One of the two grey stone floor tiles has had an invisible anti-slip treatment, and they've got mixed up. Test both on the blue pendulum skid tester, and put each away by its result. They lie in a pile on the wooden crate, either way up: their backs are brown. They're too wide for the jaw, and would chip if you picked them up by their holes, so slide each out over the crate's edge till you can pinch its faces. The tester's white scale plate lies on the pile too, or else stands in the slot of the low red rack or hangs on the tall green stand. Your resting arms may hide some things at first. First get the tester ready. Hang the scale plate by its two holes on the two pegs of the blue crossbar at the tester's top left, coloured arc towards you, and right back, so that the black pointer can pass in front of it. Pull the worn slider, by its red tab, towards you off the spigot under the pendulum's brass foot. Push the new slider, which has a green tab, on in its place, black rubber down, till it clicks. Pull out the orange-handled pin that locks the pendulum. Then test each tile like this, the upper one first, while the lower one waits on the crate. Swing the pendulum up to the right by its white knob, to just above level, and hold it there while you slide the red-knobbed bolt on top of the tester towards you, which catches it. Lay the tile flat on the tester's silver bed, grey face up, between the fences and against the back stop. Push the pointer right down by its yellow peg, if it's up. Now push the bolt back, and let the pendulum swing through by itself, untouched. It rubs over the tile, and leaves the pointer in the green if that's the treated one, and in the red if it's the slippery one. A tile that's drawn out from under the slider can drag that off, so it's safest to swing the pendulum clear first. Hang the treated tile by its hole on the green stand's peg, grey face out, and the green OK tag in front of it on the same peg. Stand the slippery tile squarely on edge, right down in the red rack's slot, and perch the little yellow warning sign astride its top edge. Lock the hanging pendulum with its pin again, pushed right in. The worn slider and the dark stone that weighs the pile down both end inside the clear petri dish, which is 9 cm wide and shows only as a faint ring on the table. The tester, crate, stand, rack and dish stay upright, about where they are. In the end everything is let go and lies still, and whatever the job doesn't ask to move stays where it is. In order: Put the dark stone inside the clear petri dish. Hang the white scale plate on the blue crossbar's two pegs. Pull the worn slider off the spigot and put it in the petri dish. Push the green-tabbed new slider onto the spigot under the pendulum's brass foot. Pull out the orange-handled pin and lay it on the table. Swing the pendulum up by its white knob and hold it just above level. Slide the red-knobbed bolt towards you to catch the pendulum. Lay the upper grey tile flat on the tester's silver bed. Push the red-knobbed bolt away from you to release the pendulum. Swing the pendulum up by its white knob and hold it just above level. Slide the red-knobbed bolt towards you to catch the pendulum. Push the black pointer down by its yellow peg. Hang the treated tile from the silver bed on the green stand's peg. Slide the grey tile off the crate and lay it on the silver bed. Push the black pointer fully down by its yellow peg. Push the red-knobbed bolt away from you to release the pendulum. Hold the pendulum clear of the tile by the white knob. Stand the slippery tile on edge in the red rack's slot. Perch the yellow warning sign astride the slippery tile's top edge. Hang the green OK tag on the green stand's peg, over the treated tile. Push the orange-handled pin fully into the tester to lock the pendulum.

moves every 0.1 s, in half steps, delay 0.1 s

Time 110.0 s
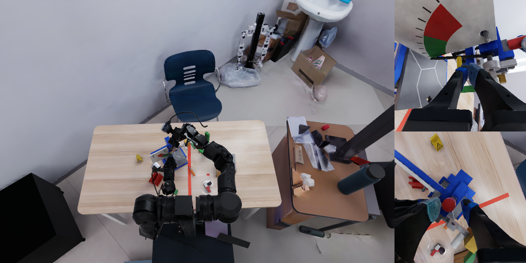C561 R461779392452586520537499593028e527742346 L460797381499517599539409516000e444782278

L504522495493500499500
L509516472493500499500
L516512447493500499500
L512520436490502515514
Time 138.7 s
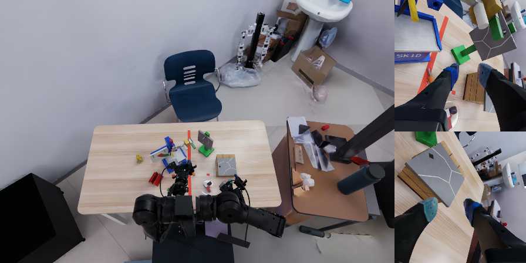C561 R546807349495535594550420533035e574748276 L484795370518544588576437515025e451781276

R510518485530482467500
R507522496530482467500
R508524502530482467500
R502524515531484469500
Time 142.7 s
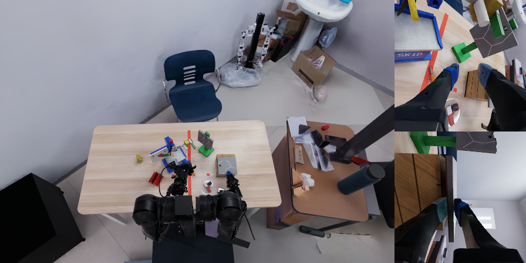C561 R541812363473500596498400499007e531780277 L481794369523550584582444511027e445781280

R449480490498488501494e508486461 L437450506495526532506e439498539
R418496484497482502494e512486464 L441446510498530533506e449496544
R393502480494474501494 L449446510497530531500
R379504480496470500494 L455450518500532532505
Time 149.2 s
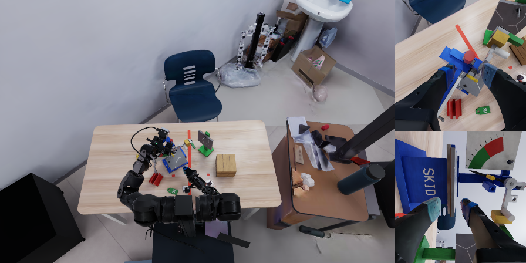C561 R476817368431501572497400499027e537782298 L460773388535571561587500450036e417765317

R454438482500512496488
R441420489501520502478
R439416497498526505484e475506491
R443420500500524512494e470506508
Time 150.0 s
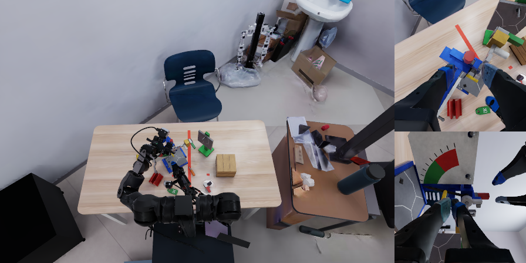C561 R462794369450500587500400500000e532783294 L460773388535571561587500450036e417765317

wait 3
R492504511
R483506523
R477500533
R476496534e489494554
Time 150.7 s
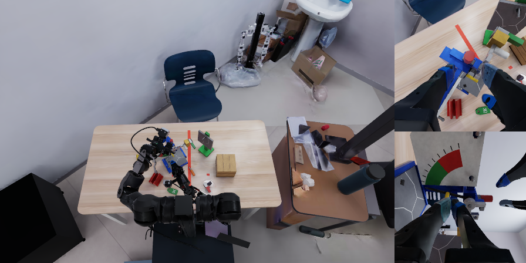C561 R459796372450501587498400500000e530782298 L460773388535571561587500450036e417765317

R481498536e495492560
R476494532505496497500
R495506524
R506512515
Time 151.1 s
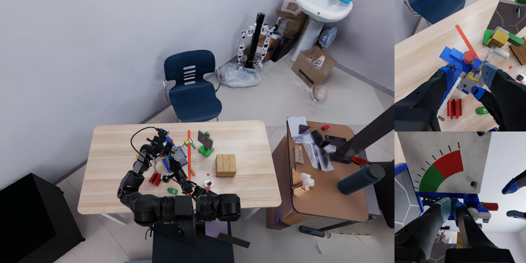C561 R457796378450501587497400500000e528781306 L460773388535571561587500450036e417765317

R515516510e517492527
R518514511e519490530
R509504509
R505504504
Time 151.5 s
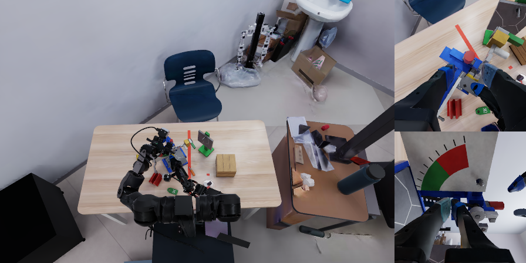C561 R458798379449500586498400500000e531780309 L460773388535571561587500450036e417765317

R514502483
R522500465
R530500447
R529504438
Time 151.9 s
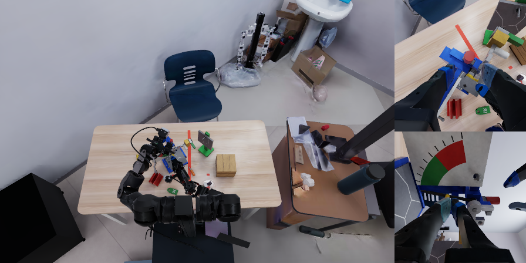C561 R463797374451499587498400498000e535780306 L460773388535571561587500450036e417765317

R524502436
R522502442e538496474
R513502465e524496489
R502502483
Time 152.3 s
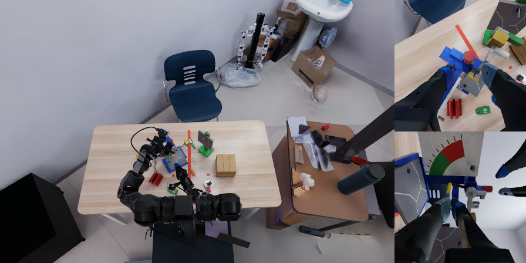C561 R467798366450500587498400499000e540780302 L460773388535571561587500450036e417765317

R499500494
R500500496
R500502496
hold
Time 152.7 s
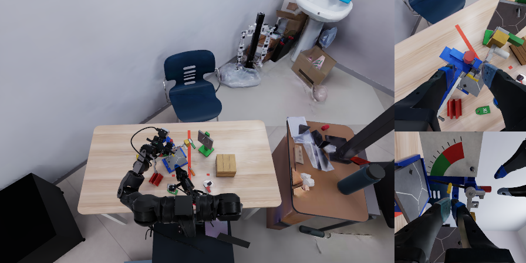C561 R467797365450500587498400499000e541780301 L460773388535571561587500450036e417765317

R501504497
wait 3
L507510508
L513518516
L515526519497500499500
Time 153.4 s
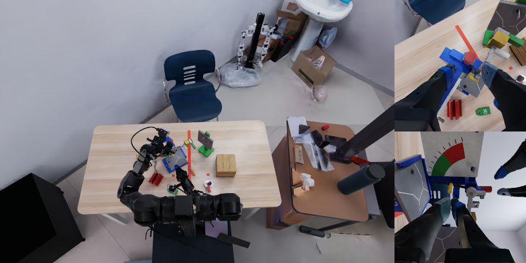C561 R467797365450501587498400500000e541780301 L461775390535571561587499451036e418765318

L517526518
L510516513498500501476e500494509
L506508503498500501476e496492505
L501500502500500500486
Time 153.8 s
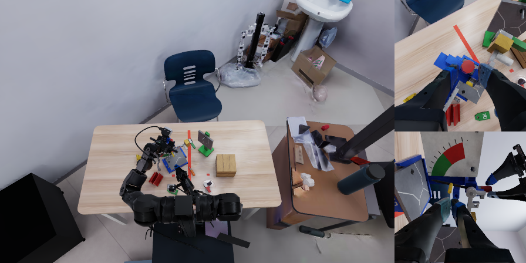C561 R467797365450500587498400500000e541780301 L463778392535571561587499451017e419765319

hold
hold
hold
L502500499500500500506
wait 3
L497500506
L492500514
L487500521
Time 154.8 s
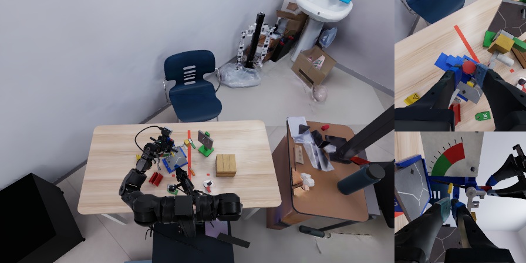C561 R467797365450500587498400500000e541780301 L463778392536571560587499450017e419764319

L484500525
L488500516
L493502508
L496502505
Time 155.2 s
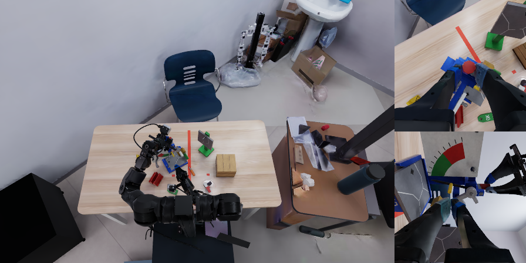C561 R467797365450500587498400500000e541780301 L461778395536571560586499450017e419764320

L496500505
L496500505
L496500505
L496500505
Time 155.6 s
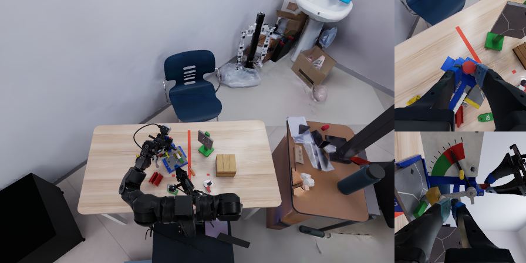C561 R467797365450500587498400500000e541780301 L461778395536571560586499450017e419764320

L496502505
L496500505
L496500505
L496500505
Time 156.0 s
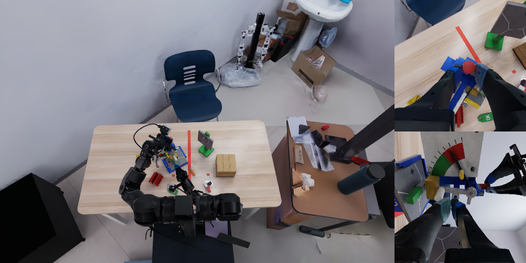C561 R467797365450500587498400500000e541780301 L461778395536571560586499450017e419764320

L496500505
L496500505
L496500505
L496502505
L496500505
L496500505
L496502505
L496500505
L496500505
L496500505
R506506503495484496514 L497500502501498502514
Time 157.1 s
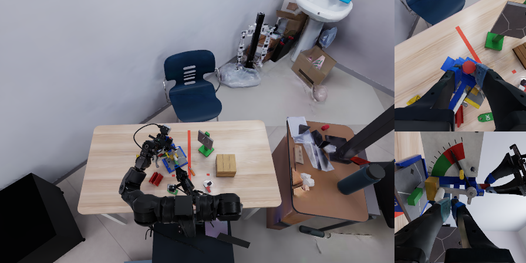C561 R466798365448502585498400501001e544779303 L461778395536571560587499450019e419763320

R512512509492468493510 L497500502501498502512
R522508522491464489517 L489484485500500500507
R520502528494464490510 L483466470
R517500530494464490518 L479466454503490498500
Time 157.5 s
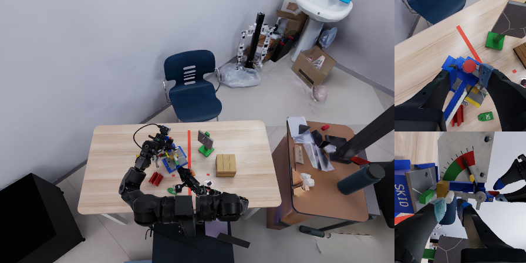C561 R469801366430511571492401507019e549776306 L460775393536571560587499450028e417764318

R515504535493464488513e523476533 L479478445506480499500
R512506542493466488508e509480536 L488516424507476492500e460508424
R509506545492470490500 L487538416510472485500e460512396
R507502533498482492500 L490570407506474478500
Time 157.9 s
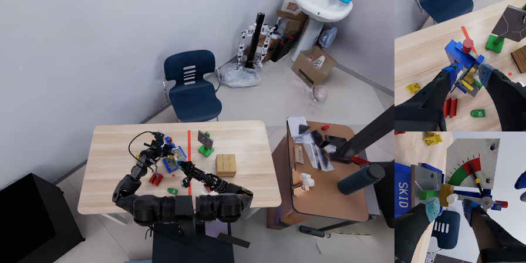C561 R470803371415521549482402511031e553772313 L456778379528564572595492469028e412765302

R504496523502496495500 L497578412507476471500
R498496505 L497592417503478464500
R497496504 L501596424503482457500
R497496504 L504596434500486452500
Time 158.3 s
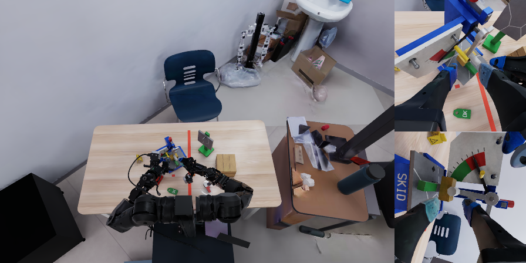C561 R471803373415522549481402510031e553771315 L456791366532551580594472479028e413767281

R497496504 L500596443498484451500
R498496501 L502584458498486451500e545510445
R498498501 L504578466498488451500
L503564480498490451500
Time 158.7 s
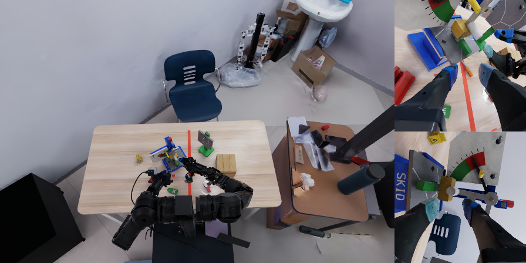C561 R471803374415522548481402510031e553770316 L458807358542537583580441486028e420769268

L506558485496492452500
L509548495497492449500
L512538505497494449500
L513530511495494450500
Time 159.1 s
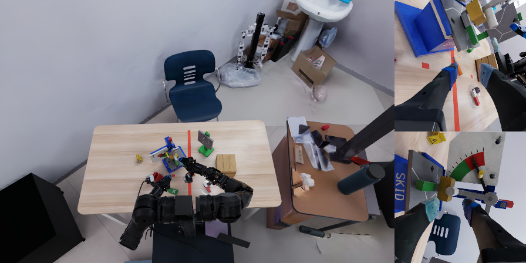C561 R471803374415522549481402510031e553770316 L459817357547521586551414492028e427774270

L514522517495496450500
L517514523495496450500
L517508527495496450500e589536528
L518500531493498451500e648538535
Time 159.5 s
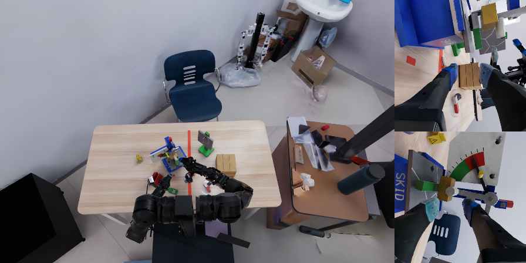C561 R471803374415522549481402510031e553770316 L464820361552507585519402497028e439779278

L506494540493490447500
L496492530497490465500
L494494515498492485500
hold
